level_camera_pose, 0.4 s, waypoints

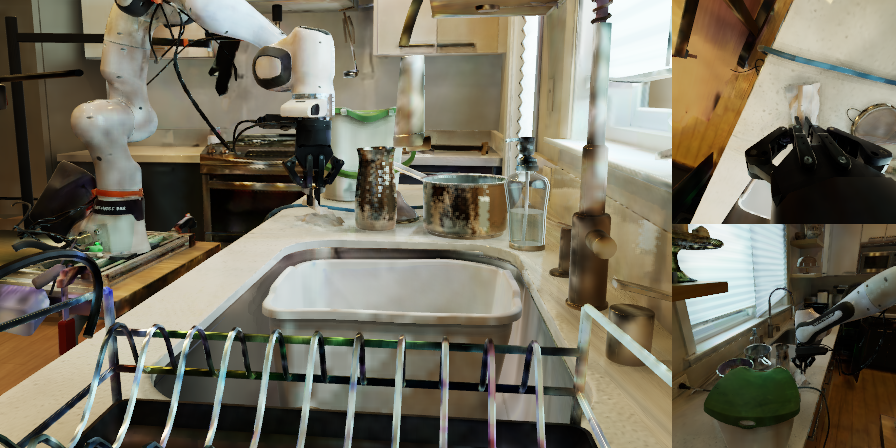R -48 201 1340, -1 100 0, 94 1 35, 9. Camera 252, 0 19 98, 100 0 0
R488550585499600500594501535009

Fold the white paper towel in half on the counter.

R487555585500600500593500536000
